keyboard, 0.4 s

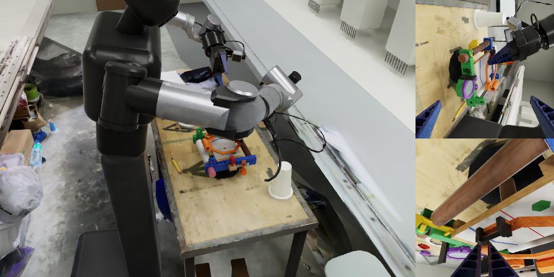R 84 776 1015, -43 87 25, -49 1 -87, 10. L 64 695 1265, 27 38 -88, 10 -93 -36, 101. Camera 905, 0 62 79, 100 0 0

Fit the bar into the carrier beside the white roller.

R> d1 f7 s1 x10
